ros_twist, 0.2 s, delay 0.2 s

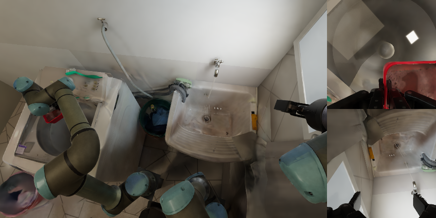R 387 -264 1038, 46 3 -89, -1 100 3, 87. L 241 839 605, -2 9 -100, -81 58 7, 6. Camera 98 -8 1525, 34 22 -92, 33 -94 -10

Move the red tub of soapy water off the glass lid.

right_twist: {linear: {x: 0.000, y: 0.000, z: 0.000}, angular: {x: 0.00, y: 0.00, z: 0.00}}
right_gripper: {position: 0.088}
left_twist: {linear: {x: 0.001, y: -0.009, z: 0.059}, angular: {x: 0.00, y: 0.00, z: 0.00}}
left_gripper: {position: 0.000}
